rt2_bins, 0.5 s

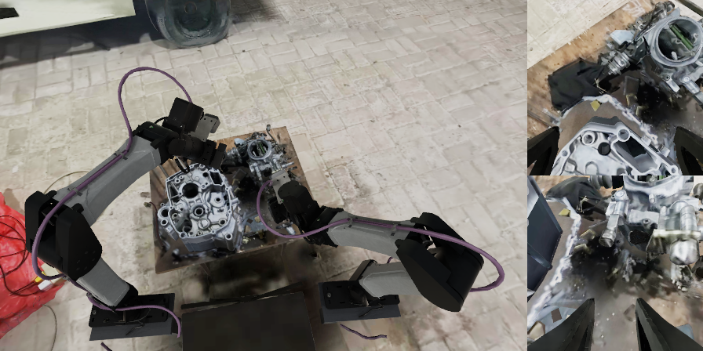R 277 -96 102, 71 37 -60, 47 -88 1, 32. L 381 85 199, 46 -29 -84, -46 -89 6, 90. Camera -118 -36 872, 52 -4 -85, -7 -100 0

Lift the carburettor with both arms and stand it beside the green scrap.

0 138 118 140 134 117 104 165 142 87 111 126 129 108 0
